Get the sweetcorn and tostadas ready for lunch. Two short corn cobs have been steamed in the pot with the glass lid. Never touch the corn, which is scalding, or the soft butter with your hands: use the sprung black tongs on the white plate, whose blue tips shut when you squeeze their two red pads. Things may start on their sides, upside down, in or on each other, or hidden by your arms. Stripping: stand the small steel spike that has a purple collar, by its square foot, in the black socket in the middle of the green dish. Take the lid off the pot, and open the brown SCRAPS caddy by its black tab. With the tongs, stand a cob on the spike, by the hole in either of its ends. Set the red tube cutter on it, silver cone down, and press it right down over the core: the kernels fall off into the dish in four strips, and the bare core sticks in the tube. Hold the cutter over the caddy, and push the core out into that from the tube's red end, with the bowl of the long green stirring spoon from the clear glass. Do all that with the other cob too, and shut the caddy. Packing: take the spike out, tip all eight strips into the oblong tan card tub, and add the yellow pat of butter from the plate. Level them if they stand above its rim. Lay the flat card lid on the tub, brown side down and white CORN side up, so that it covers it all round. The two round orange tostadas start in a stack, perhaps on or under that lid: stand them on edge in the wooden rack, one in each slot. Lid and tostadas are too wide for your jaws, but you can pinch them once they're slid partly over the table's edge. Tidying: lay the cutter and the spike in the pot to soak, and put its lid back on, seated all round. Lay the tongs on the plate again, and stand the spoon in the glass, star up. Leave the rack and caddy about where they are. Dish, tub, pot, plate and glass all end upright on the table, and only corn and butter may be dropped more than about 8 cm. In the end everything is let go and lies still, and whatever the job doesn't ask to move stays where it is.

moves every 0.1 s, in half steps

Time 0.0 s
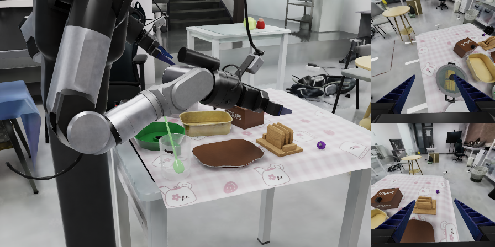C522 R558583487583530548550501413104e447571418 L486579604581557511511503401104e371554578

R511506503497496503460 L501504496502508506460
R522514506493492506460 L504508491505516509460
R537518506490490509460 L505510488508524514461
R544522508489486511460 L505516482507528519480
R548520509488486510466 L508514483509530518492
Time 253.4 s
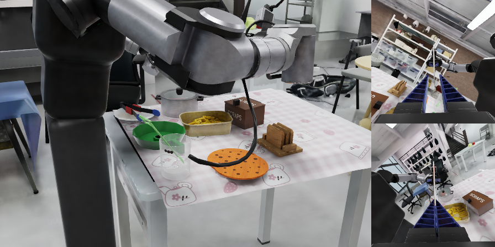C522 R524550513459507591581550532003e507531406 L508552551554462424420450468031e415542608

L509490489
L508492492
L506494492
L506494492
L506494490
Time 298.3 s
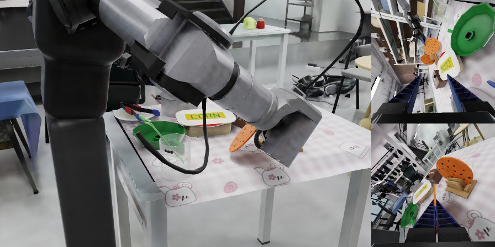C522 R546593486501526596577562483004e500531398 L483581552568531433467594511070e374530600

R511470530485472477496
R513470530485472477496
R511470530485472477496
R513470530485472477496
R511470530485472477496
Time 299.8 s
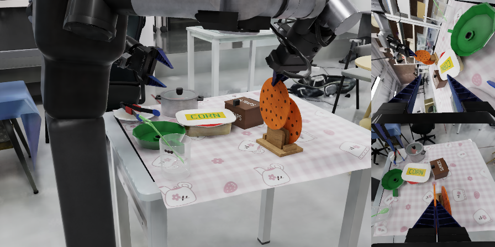C522 R558574506473575560593505535004e522510429 L483581552568531433467594511070e374530600

R511474526483474478496
R506484515490484488496
R497492505497494497496
R497502497e499490498
R496500499
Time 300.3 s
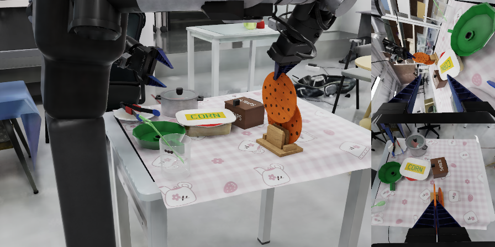C522 R560571509475581553590500543004e523506436 L483581552568531433467594511070e374530600

R497500497
R495498497
R496498499
R494500500
R494500500
R494500500
R496500499
R496500499
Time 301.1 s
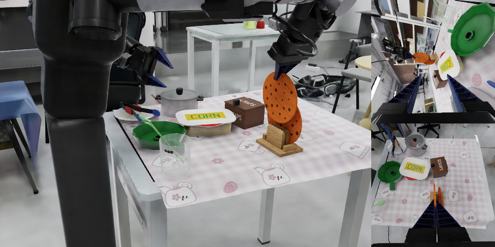C522 R560571509475581553590499543004e523505436 L483581552568531433467594511070e374530600

R494500500
R492500500
R494500500
R494500500
R494500500
R494500500
R496500499
R494500500
R494500500
R494500500
R494500500
R494500500
R494500500
R504512505
R513524511
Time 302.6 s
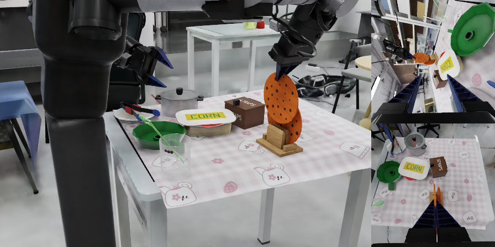C522 R561573510475581553590499543004e523506437 L483581552568531433467594511070e374530600

R506526507
R499522498
R495528497
R493532498
R493536496
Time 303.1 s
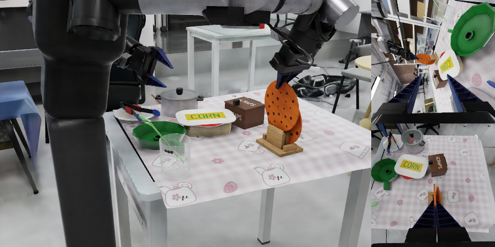C522 R562579510475581554590499543004e524510440 L483581552568531433467594511070e374530600

R495534497
R495530497e500504508
R495524497e500500506
R497518497
R494514502
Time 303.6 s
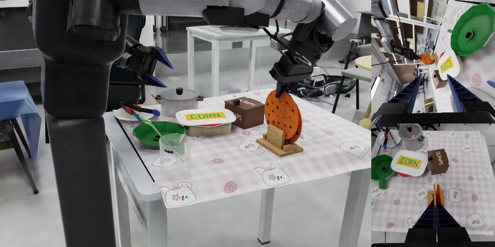C522 R563585510475581553590499543004e524511441 L483581552568531433467594511070e374530600

R494516500
R494518500
R494518500
R494510500
R495504497
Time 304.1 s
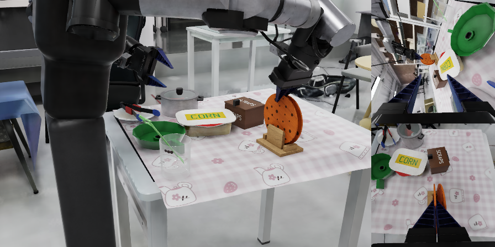C522 R563588510475581553590499543004e524513442 L483581552568531433467594511070e374530600

R494502500
R494502500
R494502500
R494502500
R494502500
R494502500
R494502500
R496502499
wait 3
R498502499501500502514
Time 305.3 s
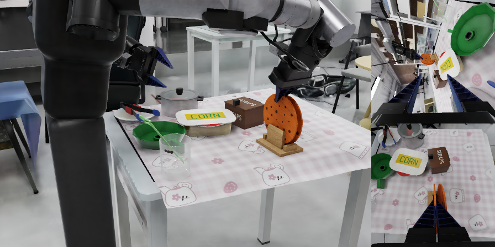C522 R562588510475581553590500544005e524513442 L483581552568531433467594511070e374530600

R498502499501500502510
R500500500500500500506
hold
hold
hold
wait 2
